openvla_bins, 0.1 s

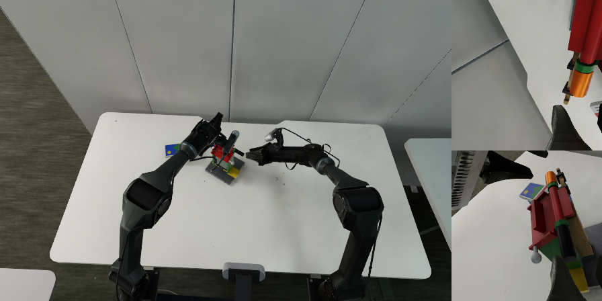R 95 10 992, -86 -2 51, 48 -34 81, 29. L -53 -59 1005, 3 -3 100, -48 87 4, 30. Camera 1042, 3 -53 -85

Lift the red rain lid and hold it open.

128 128 128 128 128 128 72 128 128 128 128 128 128 78
